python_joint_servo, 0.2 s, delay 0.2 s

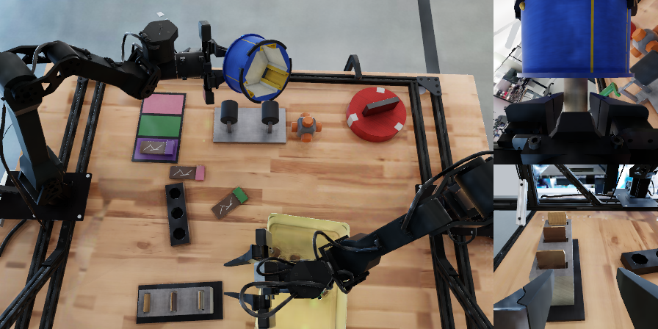R joints 28 117 55 42 23 8, -182 34 111, -5 95 -32, 100 6 0, 49. L joints 46 112 52 49 31 -119, 297 40 167, 24 -96 -16, -59 -1 -81, 30. Camera -232 -10 863, 37 3 -93, 4 -100 -1
right.servo_j([0.481, 2.051, 0.968, 0.736, 0.400, 0.136])
right.gripper.move(0.049)
left.servo_j([0.801, 1.948, 0.916, 0.851, 0.543, -2.085])
left.gripper.move(0.030)

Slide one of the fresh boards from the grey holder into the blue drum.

right.servo_j([0.503, 2.163, 1.078, 0.807, 0.414, 0.107])
right.gripper.move(0.050)
left.gripper.move(0.000)
